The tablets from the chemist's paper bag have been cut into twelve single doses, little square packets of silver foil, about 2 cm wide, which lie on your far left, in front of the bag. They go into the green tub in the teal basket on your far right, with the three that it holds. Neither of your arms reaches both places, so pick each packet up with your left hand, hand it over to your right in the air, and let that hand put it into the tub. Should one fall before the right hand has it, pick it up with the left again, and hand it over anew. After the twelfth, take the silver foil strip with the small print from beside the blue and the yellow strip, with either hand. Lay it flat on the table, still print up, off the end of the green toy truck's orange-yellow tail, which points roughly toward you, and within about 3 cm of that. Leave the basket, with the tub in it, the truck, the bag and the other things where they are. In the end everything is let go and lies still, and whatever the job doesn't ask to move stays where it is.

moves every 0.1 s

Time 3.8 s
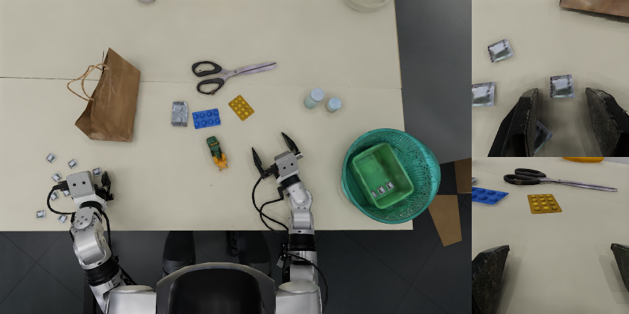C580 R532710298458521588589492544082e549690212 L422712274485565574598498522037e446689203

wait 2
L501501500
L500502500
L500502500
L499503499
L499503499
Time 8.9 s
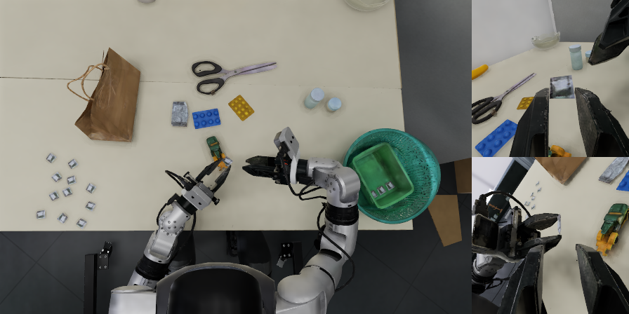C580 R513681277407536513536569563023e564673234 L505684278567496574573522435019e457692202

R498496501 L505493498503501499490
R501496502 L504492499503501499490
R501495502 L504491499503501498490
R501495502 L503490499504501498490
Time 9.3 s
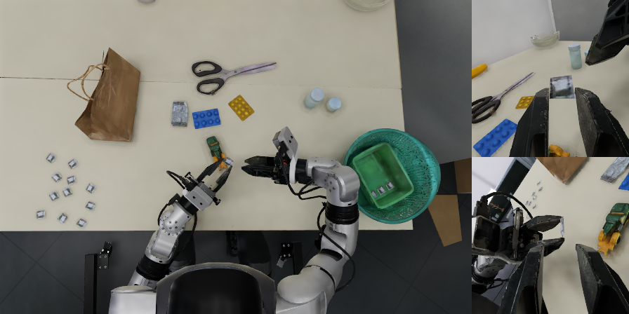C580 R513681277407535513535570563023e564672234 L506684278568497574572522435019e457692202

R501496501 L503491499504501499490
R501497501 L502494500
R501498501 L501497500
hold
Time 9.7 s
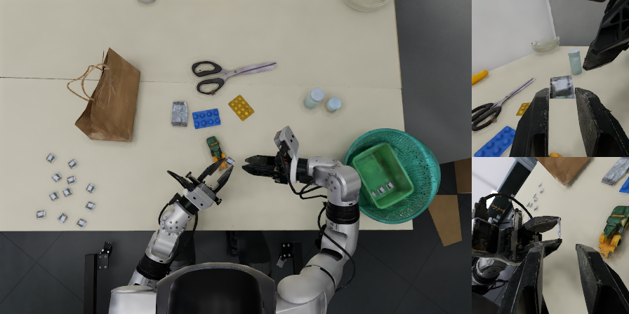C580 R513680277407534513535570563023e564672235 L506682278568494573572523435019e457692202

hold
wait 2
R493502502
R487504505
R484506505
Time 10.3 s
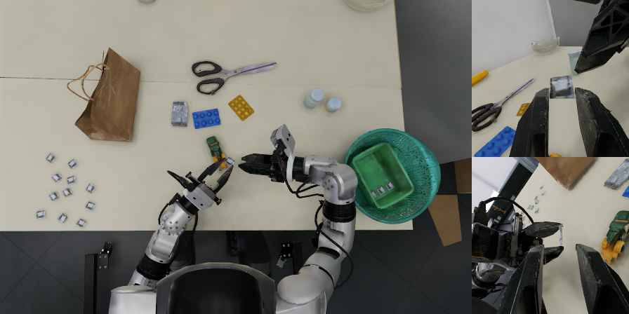C580 R510680278406533513533570563023e563673236 L506682278568493573572523435019e457692202

R486508503
R489508502e500500501
R491506501e503497500
R492503500
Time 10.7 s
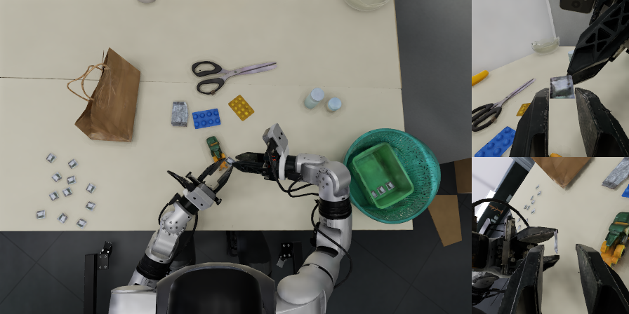C580 R507682279407535514535569563023e562673236 L506682278568493573572523435019e457692202

R492502499
R496501500500500500478
R499500499500500500478
R499500499500500500490e506495499
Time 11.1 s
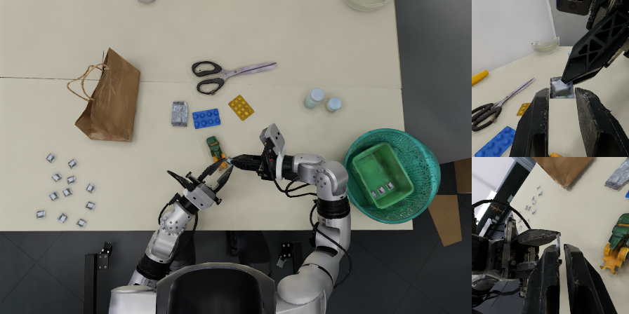C580 R506682279407534514535570563003e561673237 L506682278568494573572523435019e457692202

Re506495499
hold
R499502500
hold
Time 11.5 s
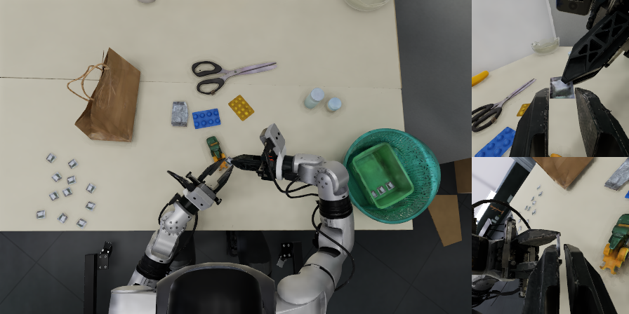C580 R506682279407534514535569563003e563672236 L506682278568493573572523435019e457692202

hold
L500501500499500500514
L500500499499500499510
R508499500 L486502492498500500507
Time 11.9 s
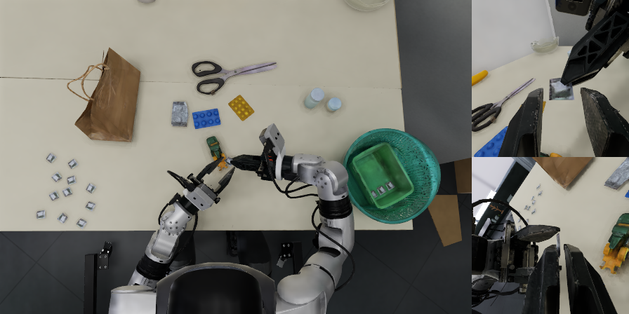C580 R506683279407535514535569563003e564672236 L506682277568494573572523434028e456691201

R515497500501502499498 L472505485497499501500
R525495501504505495498 L451507487493498503500
R529494502507508493498e520487485 L438507492489497504500
R537490503511511488498e524483479 L426508499485496506508
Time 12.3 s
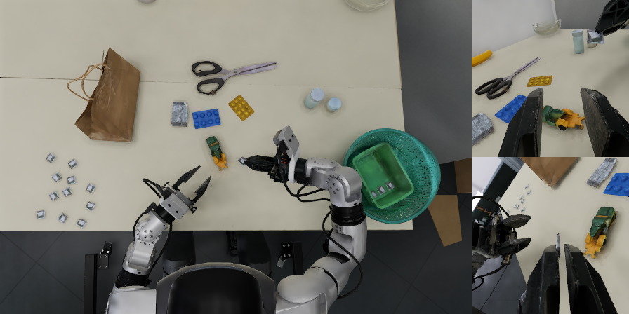C580 R516683279411541522545564563003e569669232 L490686273568506574571520433030e448687194

R542488504513514486498 L420511501482495506508
R548485504515516483498 L416513501481494507505
R554484505516517482498 L414514500481493507500
R561484506516517479498 L414517495481493508500
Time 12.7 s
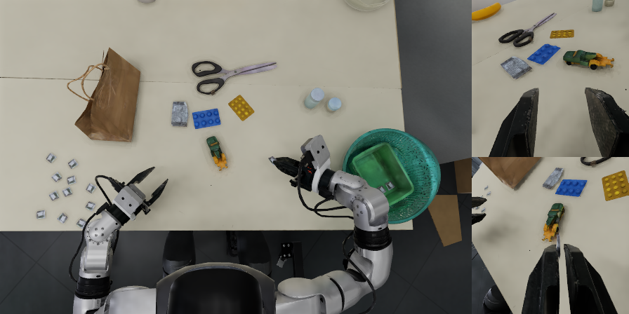C580 R531681279425552541565546561003e576663223 L467691272564526572572512432036e437680192

R566482508516517478498 L413517492481492508500
R573484507514516476498 L414519485481492508500
R577486506512516475498 L414520482482492508500
R582487505510515474498 L420518479484492508500
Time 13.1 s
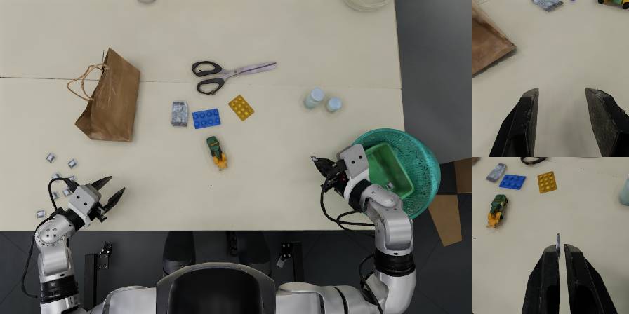C580 R558678280453564561585515550003e580655212 L437700266556551565575501434036e429672193

R584489504508514474498 L426517479485493508500
R586491502504512474498 L440513482489494507500
R586494501501510475498 L449509485492495506500
R579501499497508477498 L467503490496496504500
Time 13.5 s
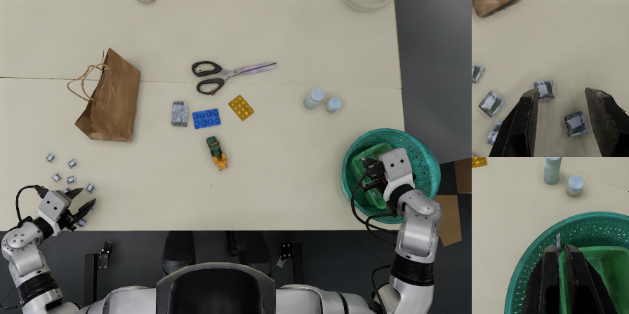C580 R586677280480572567592489539003e581648208 L420706260550563559578497438036e426668196

R570512496494507480498 L480499496499497503500
R552521493493506484498 L490496500
R538526493493504488498 L491495501
R521519494495502493498 L492494501
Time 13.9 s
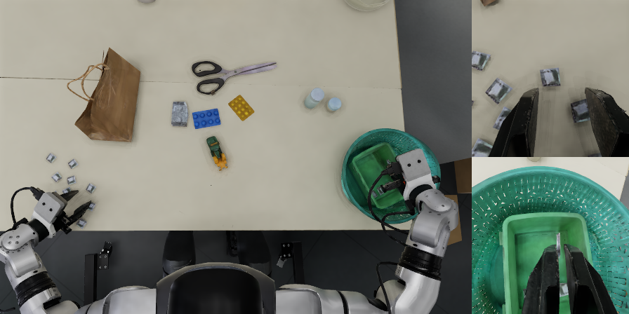C580 R601683279495578563591478536003e581646211 L418707259549565559578497438036e425668197

R513509496497502495498 L492494501
R508502496499502497498 L493495502
R506499498 L495497501
R505498499 L497498501
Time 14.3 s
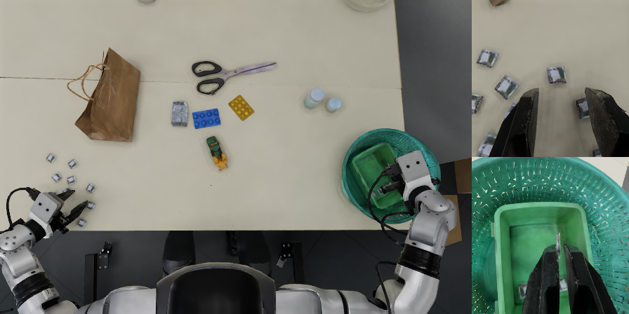C580 R602685278496579561591477535003e581647211 L416706259547565560579498439036e425668197

R505497499 L499498501
R504497499
R503498499
R502499500
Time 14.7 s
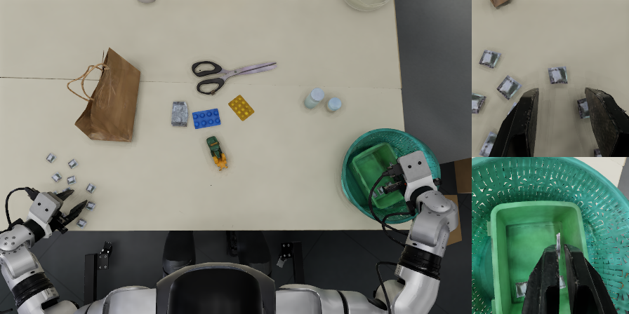C580 R603685278498579561591476534003e581647211 L416706260547565560579499439036e425668197

hold
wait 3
R502507501498500498498 L503506504500498500500
R505515501497501497498 L506512508500497500500
R508526500495502495498 L510518511499497500500
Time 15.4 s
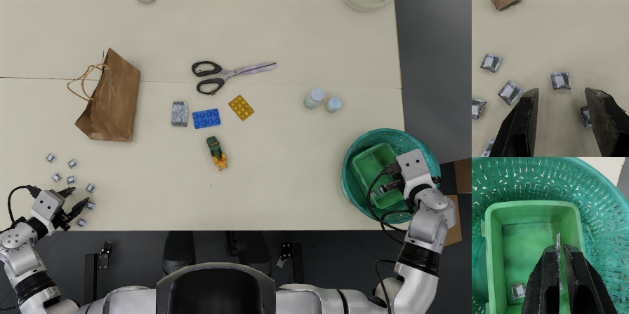C580 R604687279500580560590473535003e581647212 L417707262546564562581499441036e426669198

R509533499494502494498 L510521510498497500500
R507536498493503494498 L508518506
R506534498493502494498 L505514503
R503531497493502495498 L503510500
